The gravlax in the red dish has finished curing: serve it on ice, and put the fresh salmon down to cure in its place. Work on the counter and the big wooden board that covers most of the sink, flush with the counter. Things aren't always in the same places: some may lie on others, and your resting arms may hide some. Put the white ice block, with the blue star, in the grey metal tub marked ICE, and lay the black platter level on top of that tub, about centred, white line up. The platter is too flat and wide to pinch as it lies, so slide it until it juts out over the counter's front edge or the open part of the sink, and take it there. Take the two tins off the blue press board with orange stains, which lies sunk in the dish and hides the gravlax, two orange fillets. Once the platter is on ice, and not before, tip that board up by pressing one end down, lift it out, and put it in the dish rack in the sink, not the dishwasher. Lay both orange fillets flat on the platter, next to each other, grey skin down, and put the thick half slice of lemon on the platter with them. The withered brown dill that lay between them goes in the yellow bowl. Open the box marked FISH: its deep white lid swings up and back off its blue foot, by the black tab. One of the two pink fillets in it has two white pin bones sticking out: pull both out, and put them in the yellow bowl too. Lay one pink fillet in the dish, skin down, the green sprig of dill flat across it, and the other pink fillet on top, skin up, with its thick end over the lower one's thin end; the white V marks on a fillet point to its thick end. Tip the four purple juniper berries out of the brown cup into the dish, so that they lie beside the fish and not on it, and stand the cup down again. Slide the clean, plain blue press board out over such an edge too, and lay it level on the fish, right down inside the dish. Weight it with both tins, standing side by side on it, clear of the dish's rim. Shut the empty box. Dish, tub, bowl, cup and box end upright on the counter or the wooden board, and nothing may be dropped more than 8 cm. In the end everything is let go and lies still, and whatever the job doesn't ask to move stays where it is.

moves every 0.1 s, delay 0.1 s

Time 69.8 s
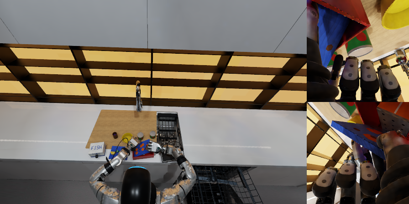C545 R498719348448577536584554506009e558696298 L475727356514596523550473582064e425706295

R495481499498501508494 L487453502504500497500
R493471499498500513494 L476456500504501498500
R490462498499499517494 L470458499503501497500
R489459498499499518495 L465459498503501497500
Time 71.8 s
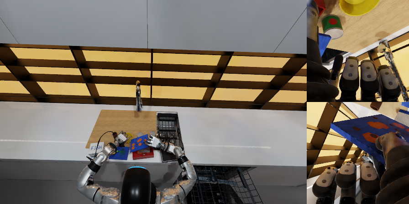C545 R495699348429562533565576500007e558695297 L458706354515596522551473582065e415692288

R498488499501499505496 L498490504503498498500
R498488499501499505496 L498490504503498498500
R498489499502499505496 L498490504503498498500
R497489499502498505496 L499491503503499498500
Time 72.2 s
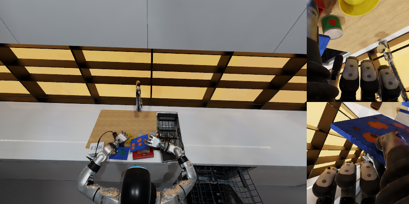C545 R495699348429562533565576499007e558695297 L458706354515596522551473582065e415692288

R497489499502498505496 L499490503503499498500
R498489500502499505496 L499490504503499498500
R498489499502499505496 L499490504504499498500
R497489499502499505496 L499490504504499499500
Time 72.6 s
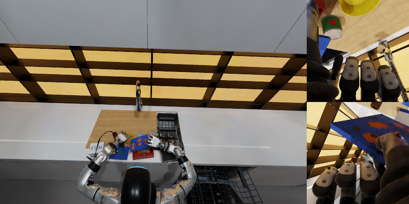C545 R495699348428561533565576499007e558695297 L458707354515596522551473582065e415692288

R497489499502499505496 L499490504504499499500
R498489499502499505496 L499490504504499498500
R498490499502499505496 L499490504503499498500
R498490499502499505496 L499490504503499498500
R498490499502499504496 L499490504503499499500
R497489499502499504496 L498490504503499499500
R497490499502499504496 L498490504504499498500
R498489500502499505496 L498491504503499498500
R498489500502499505496 L498490504504498498500
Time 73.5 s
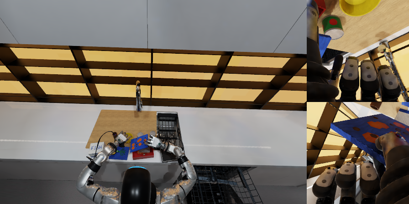C545 R495699348428561533565576499007e558695297 L458707354515596522551474582065e415692288

R498489500502499505496 L499489505504498498500
R497489499502499505496 L499489505504498498500
R497489499502499505496 L499489504504499499500
R497489499502499505496 L498490504503499499500
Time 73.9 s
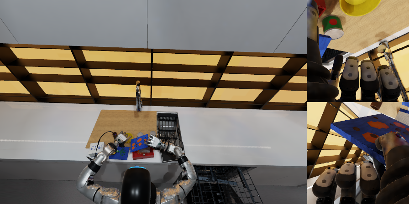C545 R495699348428561533565576499007e558695297 L458707354516596522551473582065e415692288

R497489499502498505496 L498490504503499499500
R510482505500505501496 L498490504504499499500
R523477510498512496496 L498490504504499498500
R519479508498511497496 L498490504504499498500
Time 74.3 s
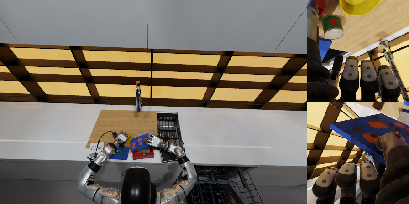C545 R497697350431563536566575496007e559694297 L458707354515596522551473582065e415692288

R518484509498511497496 L498490504503499498500
R524491512496515495496 L498490504503498499500
R533494516495519492496 L498490505503498499500
R532495515495519492496 L498490505504498499500
